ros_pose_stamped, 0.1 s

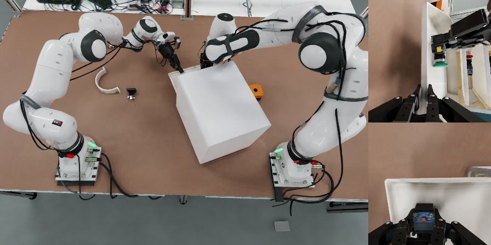R 436 -93 95, -7 16 -99, -93 -38 1, 39. L 451 33 84, -74 -59 -32, -28 -16 95, 15. Camera -303 7 1066, 41 0 -91, 3 -100 1
right_pose: {position: {x: 0.4358, y: -0.0935, z: 0.0954}, orientation: {x: -0.827, y: 0.556, z: 0.073, w: 0.045}}
right_gripper: {position: 0.0394}
left_pose: {position: {x: 0.4509, y: 0.0334, z: 0.0837}, orientation: {x: 0.722, y: -0.371, z: -0.240, w: 0.533}}
left_gripper: {position: 0.0153}

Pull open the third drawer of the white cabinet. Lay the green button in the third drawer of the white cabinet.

right_pose: {position: {x: 0.4366, y: -0.0937, z: 0.0885}, orientation: {x: -0.828, y: 0.553, z: 0.070, w: 0.051}}
right_gripper: {position: 0.0000}
left_pose: {position: {x: 0.4506, y: 0.0332, z: 0.0836}, orientation: {x: 0.721, y: -0.371, z: -0.241, w: 0.534}}
left_gripper: {position: 0.0005}
